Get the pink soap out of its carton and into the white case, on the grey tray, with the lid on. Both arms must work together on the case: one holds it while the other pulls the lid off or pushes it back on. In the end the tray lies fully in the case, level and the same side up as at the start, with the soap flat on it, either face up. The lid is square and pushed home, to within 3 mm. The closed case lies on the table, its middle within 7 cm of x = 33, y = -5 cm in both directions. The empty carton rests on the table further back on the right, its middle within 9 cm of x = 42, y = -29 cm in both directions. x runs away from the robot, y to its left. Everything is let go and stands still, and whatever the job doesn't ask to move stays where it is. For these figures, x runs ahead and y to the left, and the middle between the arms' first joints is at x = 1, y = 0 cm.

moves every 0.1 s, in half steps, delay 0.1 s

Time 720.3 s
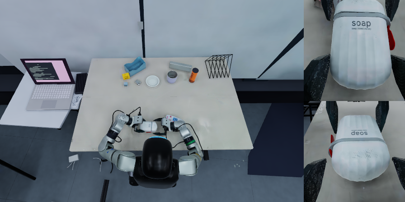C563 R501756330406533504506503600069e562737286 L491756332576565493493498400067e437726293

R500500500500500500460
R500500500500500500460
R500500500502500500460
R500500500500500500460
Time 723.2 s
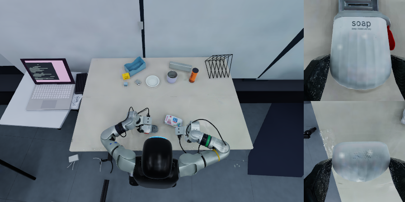C563 R561753313511599497509502600067e582700287 L487760333532595495493497400067e441715306

R552550474493508462490 Le496490500
R543544483498506470490 Le496490502
R530536494501504480490
R518530499501504490490
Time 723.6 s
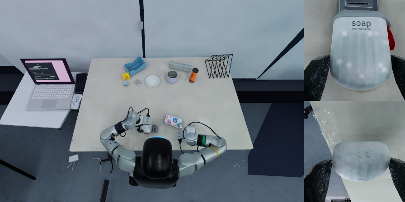C563 R567761308529595493510504599067e580702291 L487760332532594495493497400067e440715306

R512526501502504494490
R510520503504504496490
R507516508
R508516503
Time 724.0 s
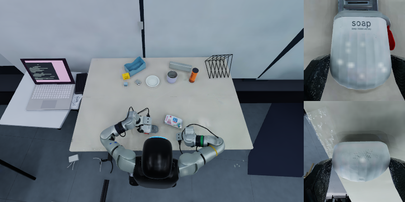C563 R568765308531595493511504599067e580705292 L487760332532595495493497400067e441715306

R506516506
R508516505
R507508508
R507504508
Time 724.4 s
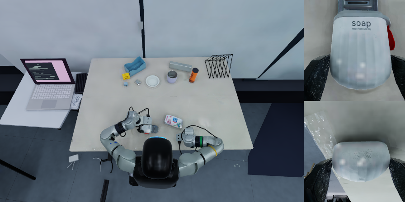C563 R568767308531595492512504599067e580706292 L487760332532594495493497400067e441715306

R504504506
R504504506
R504502506
R504502506
R504502506
R506502506
R504504506
R504504506
R504502506
R504502506
R504502504
R504502504502500498516 L490502501500500494490
R506502506502500498516 L480504501499500488490
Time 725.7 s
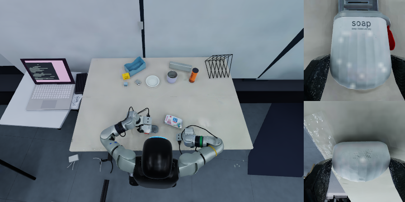C563 R568767308531595493512503599068e580706292 L486760332533594495493497400067e439715305

R504472504502502502513 L478504501501500478490
R500442504500502506500 L484500503500502474490
R494432504501502508500 L488498505500502476490
R483452513503504522500 L490502507500502468490
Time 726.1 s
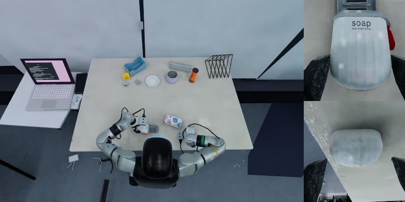C563 R569760310530595495513502599081e581703290 L482762332543590494493496400067e435716299

R478468524506508534500 L486510503499500460490
R470474538511508543500 L486512505499500452490
R467474550515508547500 L488512507501500452490
R469476550515510547500e508488475 L492514505499500458490
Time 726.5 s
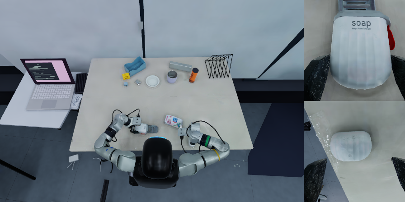C563 R564757314505600497518502598081e583700285 L480765333566574492492497400067e434720294

R471476550515510547500e507488480 L494516502497500462490
R471480546513510547500 L496510500498500476490
R471484546513510549500 L496506498497498488490
R471484548515512547500 L498502494
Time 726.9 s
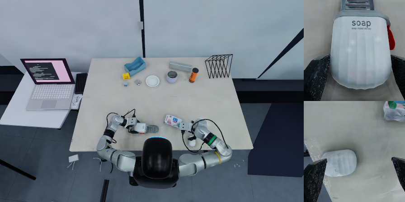C563 R560756320481598503523502597081e584700282 L480766333575565492491499400067e435724293

R473482550517512547500 L502502494
R473486550517510547500 L502502494
R473488550515510547500 L502502494
R475488548515510545500 L502502494
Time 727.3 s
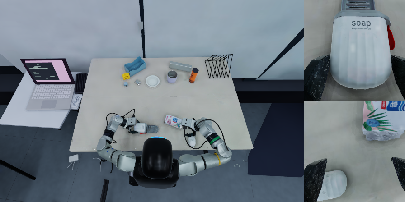C563 R554757328453588512530502595081e584704281 L480766333576565493492498400067e435723293

R481488541513510539500 L502502496e494490502
R486488535512508531500 Le494490502
R492486525509506519500
R493486520509506517500
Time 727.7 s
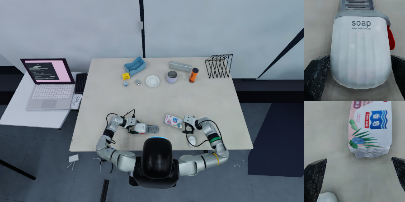C563 R552758333441579518533503594081e584708282 L481766333576564492492497400067e435723293

R491488521507504518500
R491488523507506520500
R491488523507506520500
R491488521507504520500
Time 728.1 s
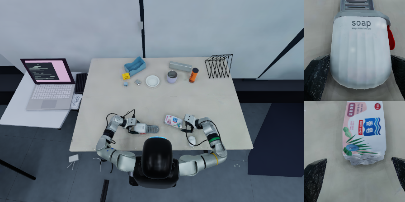C563 R550758335435573522536504593081e583711282 L481766333576564492492497400067e435723293

R493488516507504516500
R499486512505502510500
R501484508504502506500
R499484508
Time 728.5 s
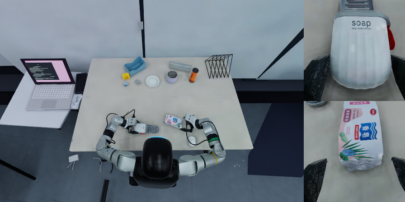C563 R549759337432569524537505593081e582712283 L481766333576564492492497400067e435723293

R498484506
R498486506
R498488504
R500492502
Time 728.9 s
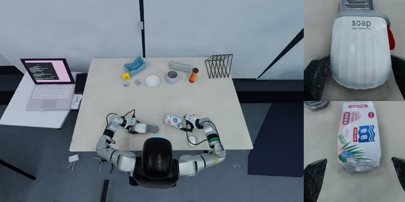C563 R549757337431568525537504593081e582712283 L481766333576564492492497400067e435723293

R500496502
hold
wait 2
R488516505
R479530509
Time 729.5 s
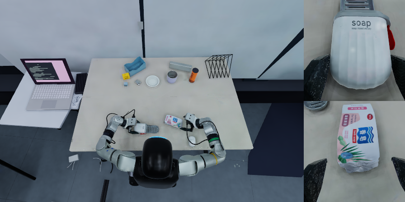C563 R549757338430567525537504593081e582713283 L481766333576564492492497400067e435723293

R479538509
R484536507
R486528505
R486524505
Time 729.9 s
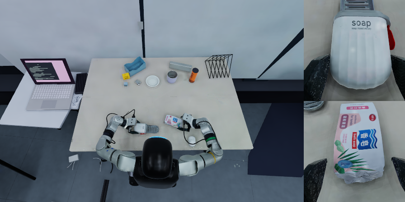C563 R545762339430567525537504593081e580716285 L481766333576564492492497400067e435723293

R488520503
R490520503
R490518503
R488518503
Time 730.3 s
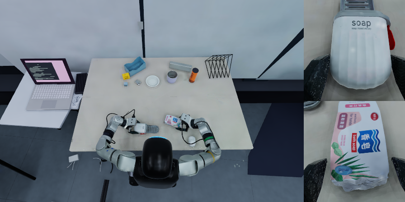C563 R543765340430567525537504593081e579718286 L481766333576564492492497400067e434723293

R488516501
R492512499
R496508498
R496506498
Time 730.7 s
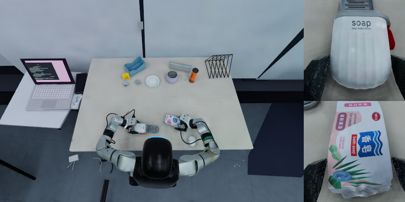C563 R542766341431567526538503593081e578719287 L481766333576564492492497400067e434723293

R496506498
R496506498
R498506498
R498502498
hold
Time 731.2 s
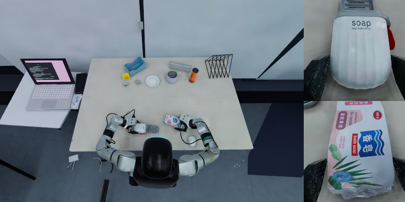C563 R542767340431568525537504593081e578719287 L481766333576564492492497400067e434723293

hold
hold
hold
hold
R500500500498500500460
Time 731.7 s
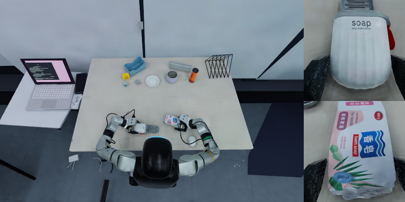C563 R542767340431568525537503593081e578719287 L481766333576564492492497400067e434723293

R500500500500500500460
R502502500500500500460
R500502498500500500460
R500502500500500500460
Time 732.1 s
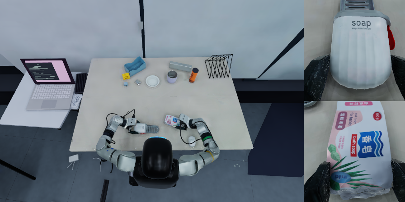C563 R542767341431568525537503593060e578719287 L481766333576564492492497400067e434723293

R500502500498500500460
R485474489498494498490
R473446480498486496490
R448442465500476496490
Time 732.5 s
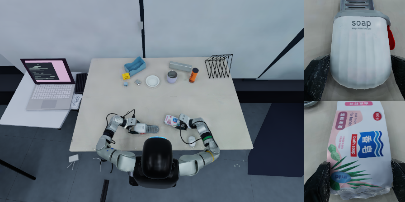C563 R541764339432570522534504594060e579717287 L481766333576564492492497400067e434723293

R437456464500472496490
R443472464498474496490
R466484478498486496490
R475492482500488498490
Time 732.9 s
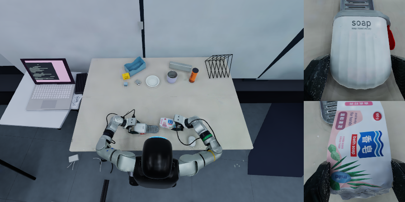C563 R532758333431571512520504598060e580714288 L481766333576564492492497400067e434723293

R475492484500488498490
R473490484502488498490
R475492486502488498490
R479496489500490498490
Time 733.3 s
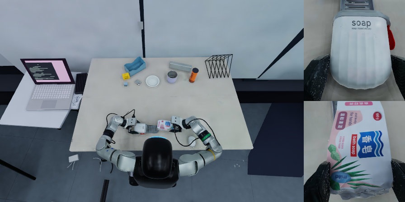C563 R528757330431572507514504599060e579714289 L481766333576564492492497400067e434723293

R482494493500492498490
R483494491500492498490
R483494489502492498490
R483494491502492498490
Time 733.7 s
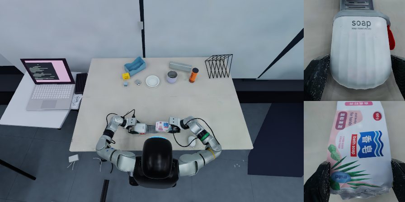C563 R526757329432574504510504599060e579714290 L481766333576564492492497400067e434723293

R486494495502494500490
R492496499
R496496502
R496496502
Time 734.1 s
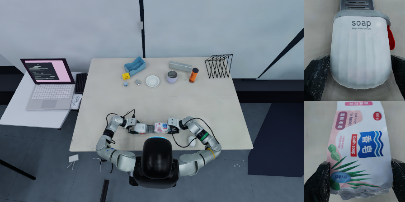C563 R525757328432574502507504600060e577713292 L480766333576564492492497400067e434723293

R496496502
R496496502
R498496502
R498498502
hold
R476496506501498484490
R455496509498496470490
R454496503495498456490
R474504496491504451490
R488502495491506449490
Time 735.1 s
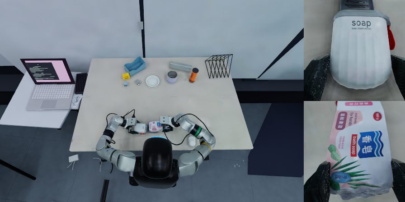C563 R515753330448585500503502600060e570710302 L480766333576564492492497400067e434723293

R490496497493506450490
R498494498493508452490
R500494500493508454490
R506498502494508464490
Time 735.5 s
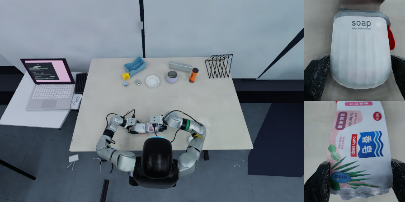C563 R512750329473596498503503600060e558704312 L480766333576564492492497400067e434723293

R508500501496508476490
R516500503497508486490
R518494503500504494490
R528490502
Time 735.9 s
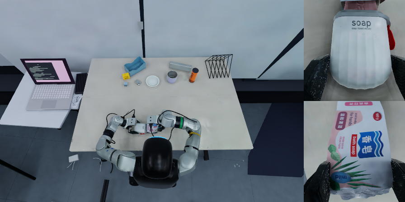C563 R514749329483598497506504600060e554699314 L480766333576564492492497400067e434723293

R534488500
R534490496
R534494496e527476488
R532500498e525478488
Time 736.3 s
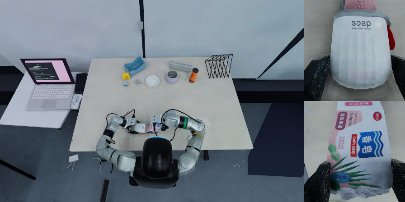C563 R520747329483598498507503600060e559697312 L480766333576564492492497400067e434723293

R528506496
R524512496
R524514498
R526514498
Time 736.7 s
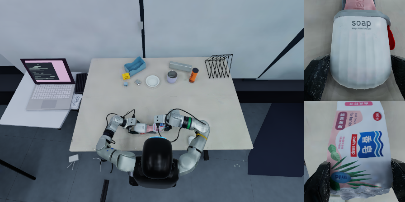C563 R524748328482598497506504600060e563695310 L480766333576564492492497400067e434723293

R526510500
R530506500
R532502500
R506506500
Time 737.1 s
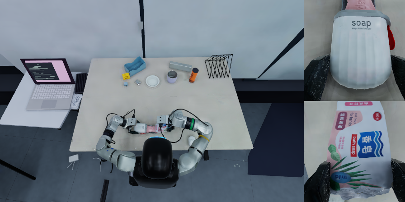C563 R528749328482598498506504600060e565695309 L480766333576564492492497400067e434723293

R480508501
R470508504
R476502508500506498490
R484500507
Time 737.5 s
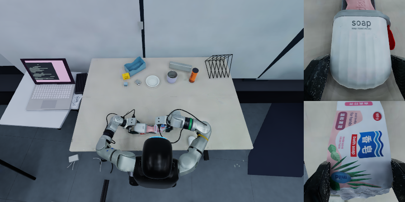C563 R523750328483598497504504600060e563696310 L480766333576564492492497400067e434723293

R488498507
R496498506
R498498506
R522494503501504508490
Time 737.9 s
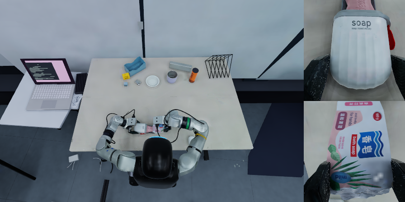C563 R522750328483598497505504600060e563696309 L480766333576564492492497400067e434723293

R540490501501504516490
R532494498501500514490
R520490497501496514490e536488472
R522488499501498514490e532486470
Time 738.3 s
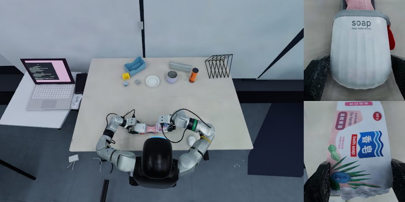C563 R527748328475597498506503600060e569695305 L480766333576564492492497400067e434723293

R530488498499500514490
R522492497499498512490
R518496495499500508490
R518496497498500506490
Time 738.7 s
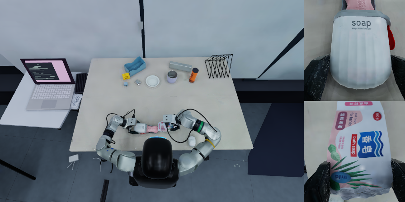C563 R532746328468595499506503600060e574694300 L480766333576564492492497400067e434723293

R516496499498502506490
R516494501501502508490
R518494501501502508490
R514494501
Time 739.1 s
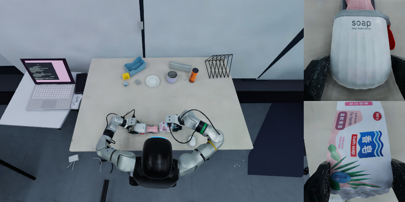C563 R534745327464593498506504600060e576693298 L480766333576564492492497400067e434723293

R508498503
R506500504
R506502504
R506502504
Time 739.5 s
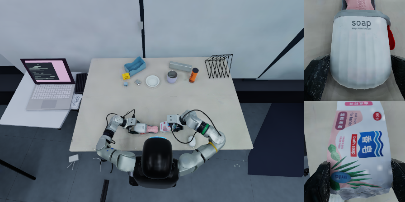C563 R534745327463593498505504600060e577693296 L480766333576564492492497400067e434723293

R506502504
R504500504
hold
hold
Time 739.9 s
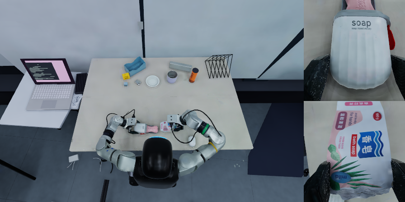C563 R535745327463593498506504600060e578693296 L480767333576564492492497400067e434723293

hold
hold
R521500513504514506490
R542500523507528512490
R552498533511536517490
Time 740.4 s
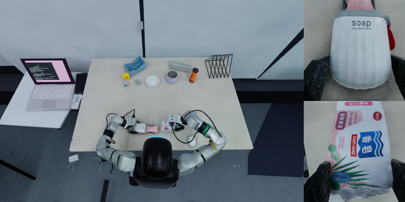C563 R539745329461592503514503599060e579694294 L480767333576564492492497400067e434723293

R548494535513536519490
R549496537513536519490
R549496537513538519490
R551500539513538517490
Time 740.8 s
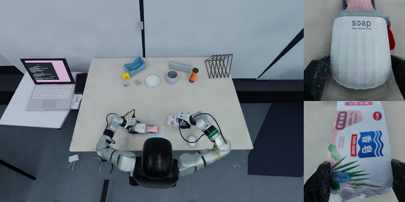C563 R548746335455587519537499593060e583695287 L480767333576564492492497400067e434723293

R553502539513538517490
R553508539513538519490
R557510540513540519490
R557514540513540519490
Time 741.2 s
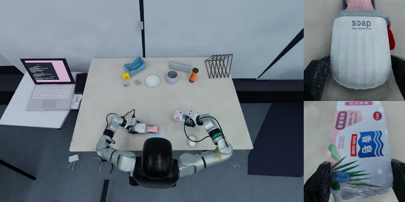C563 R559750341454581537561499579060e584697283 L480767333576564492492497400067e434723293

R557516542515540519490
R555522540515540519490
R557522540515540517490
R551526537513536515490
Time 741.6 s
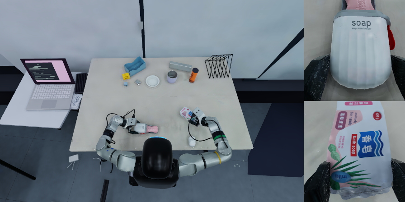C563 R567755347457575551576501564060e584701283 L480767333576564492492497400067e434723293

R542528533513530513490
R534528526511524511490
R527514518509516507490
R515514511504510504490
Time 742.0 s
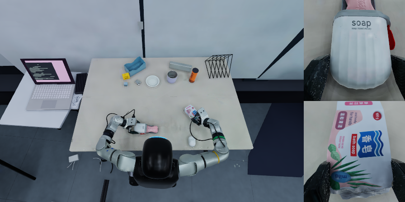C563 R573760351461569560585503552060e583706284 L480767333576564492492497400067e434723293

R506516506
R502520504
R502518502
R504518500
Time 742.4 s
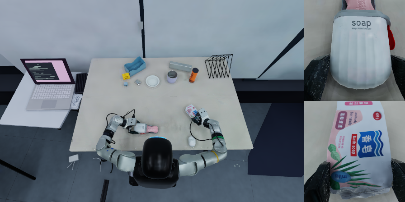C563 R573763352461568562586503550060e583708285 L480767333576564492492497400067e434723293

R504520498
R504520498
R502518498
R502512498
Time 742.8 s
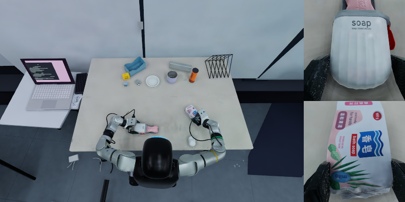C563 R574766352462568563586503550060e582710286 L480767333576564492492497400067e434723293

R500508498
R500504496
R500504496
R500504496
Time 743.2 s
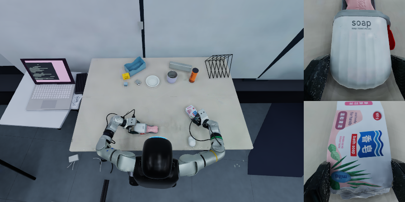C563 R574767352462568562586503550060e582711286 L480767333576564492492497400067e434723293

R502504496
hold
hold
hold
hold
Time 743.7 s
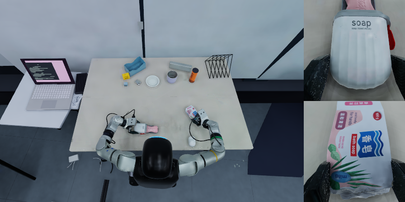C563 R574767352462568562586502551060e582711286 L480767333576564492492497400067e434723293

R500500500500502500522
R500500500500502500522
R500500500500502502519
hold
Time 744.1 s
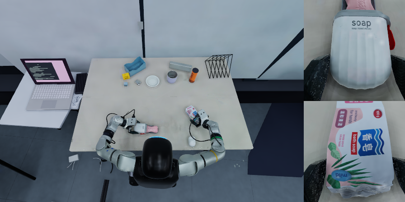C563 R574767352462569562587503550081e582711286 L480767333576564492492497400067e434723293

hold
hold
hold
R509466485
R518432467502498500500
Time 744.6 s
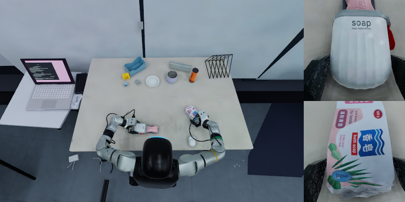C563 R575766351462568563587503550081e583708284 L480767333576564492492497400067e434723293

R511428451493490488500
R481448449485478483500
R471476452478472475500
R475494452478470471500
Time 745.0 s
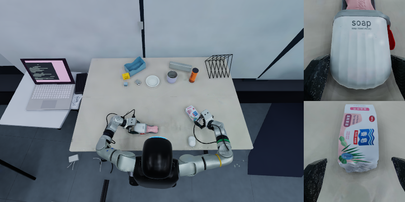C563 R576754343464575556582497557081e585699278 L480767333576564492492497400067e434723293

R479504451476470470500
R483504453478472467500
R487504455478472465500
R487504453478472467500
